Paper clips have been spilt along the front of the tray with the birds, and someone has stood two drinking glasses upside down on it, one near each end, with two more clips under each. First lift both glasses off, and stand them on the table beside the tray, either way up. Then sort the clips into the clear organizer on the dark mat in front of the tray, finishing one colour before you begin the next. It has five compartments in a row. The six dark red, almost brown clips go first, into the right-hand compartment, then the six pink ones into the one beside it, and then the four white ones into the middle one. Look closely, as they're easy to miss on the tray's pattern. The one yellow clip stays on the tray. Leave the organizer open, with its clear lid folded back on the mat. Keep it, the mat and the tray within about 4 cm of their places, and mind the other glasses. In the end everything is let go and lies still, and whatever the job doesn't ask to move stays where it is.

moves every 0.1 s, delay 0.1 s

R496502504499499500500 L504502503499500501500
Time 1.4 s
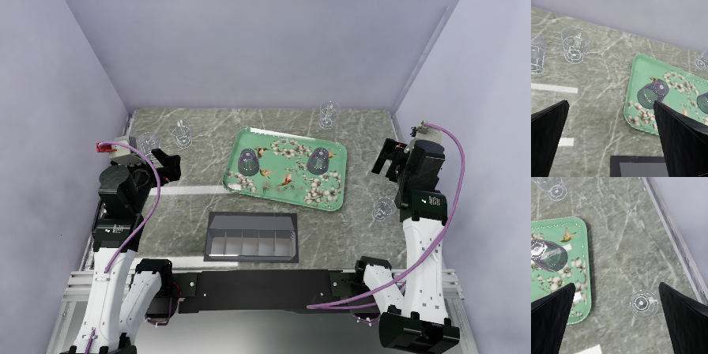C559 R589665366527545585595503469086 L426666363504517598595468502087

R492505508498499500500 L509505506498501501500
R481511519494496500500 L520511516494503503500
R473517529491495500500 L527515524490503505500
R465523542484492500500 L538519535485505509500
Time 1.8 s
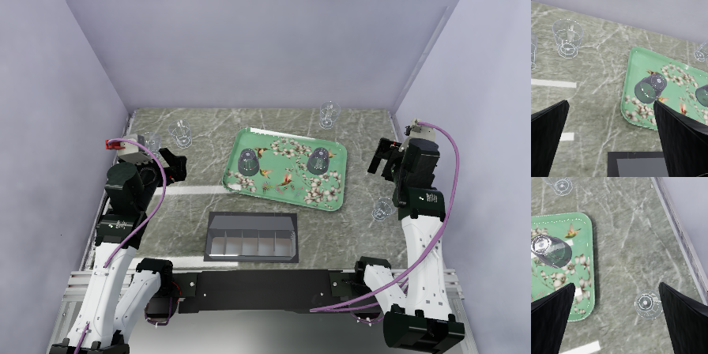C559 R585668368522549584596502473086 L431670365508523597595470499087

R460522549481490500500 L544514541482506512500
R456519553479488499500 L546510545480507514500
R454521552477486500500 L546511545478508516500
R453522548475485500500 L546515542475510517500
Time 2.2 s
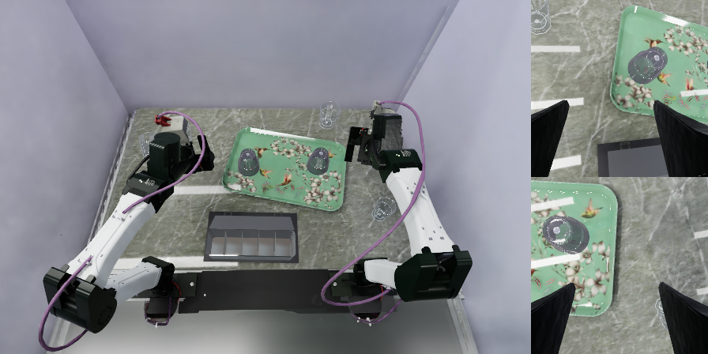C559 R571680384511569572599497488086 L448681378515550586598480495087

R452523546475483501500 L547518539473511518500
R453526539476484501500 L547524536471512518500
R455530531477484500500 L546528531470513518500
R462530520481486500500 L540531524472512516500
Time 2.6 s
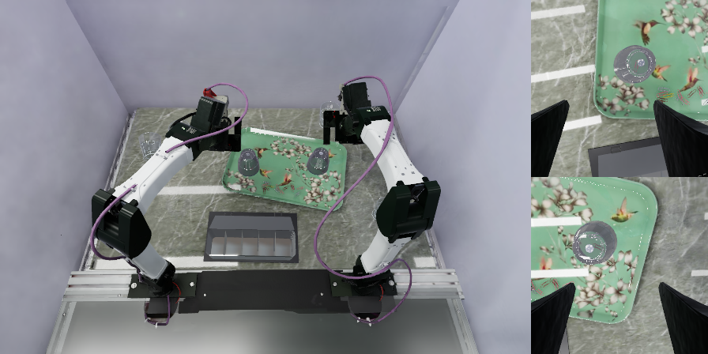C559 R556689402501584554600497503086 L465688394514573567599493487087

R469529514484488500500 L536531517474511514500
R481527504489492500500 L527531506478509512500
R489524500493495500500 L521529501481508510500
R494516496497497500500 L508527492486506507500
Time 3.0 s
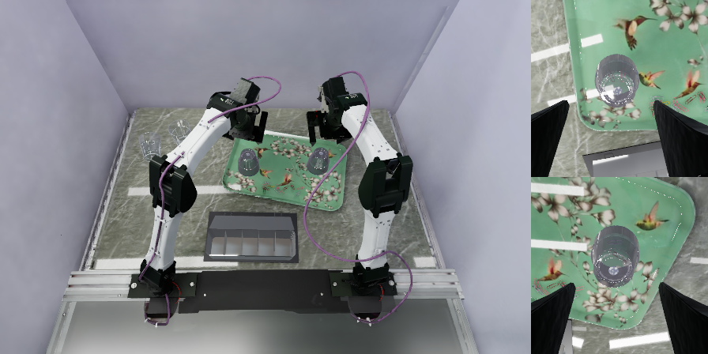C559 R547700408496592540599499513086 L479699405510587548598501478087

R496513497499497499500 L500524489490504505500
R496508499 L494517486493503503500
R495501502502497500500 L496507491497502501500
R495497503502498500500 L499495497
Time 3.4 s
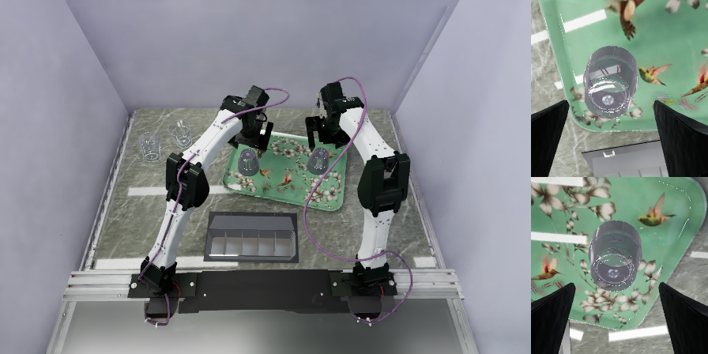C559 R547705407496593537599499513086 L480710402505593536597505474087

R495497502 L501486502504502497500
R495498501 L502482503505502497500
R495498501 L502481502504502497500
R496497501 L501480502504501497500
